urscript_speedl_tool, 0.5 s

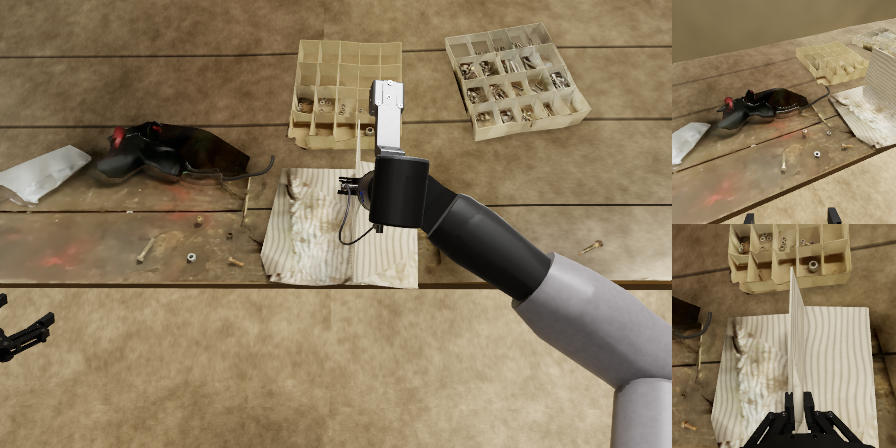R 26 711 427, -13 85 50, 98 19 -5, 9. L -430 658 210, 31 58 75, 92 -1 -38, 70. Camera 858, -2 89 46, 100 2 0

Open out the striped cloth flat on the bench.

speedl(in_tool([0.026, 0.097, -0.038, 0.03, 0.00, -0.01]), a=5) # right
rq_move(255) # right
speedl(in_tool([0.000, 0.000, 0.000, 0.00, 0.00, 0.00]), a=5) # left
rq_move(0) # left
